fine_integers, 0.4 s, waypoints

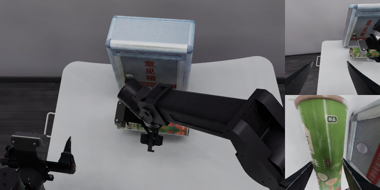R 336 28 61, 30 3 -95, 95 -14 29, 69. L 240 275 181, 93 -11 -35, -13 -99 -2, 88. Camera -4 -1 845, 48 7 -88, 2 -100 -7
33627,2792,6113,22172,19401,3665,6884,24008,27460,18054,25261,-1751,17604,8800

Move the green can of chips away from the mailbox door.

33187,-12513,6467,22272,19256,3880,4396,24010,27460,18061,25260,-1751,17606,8800
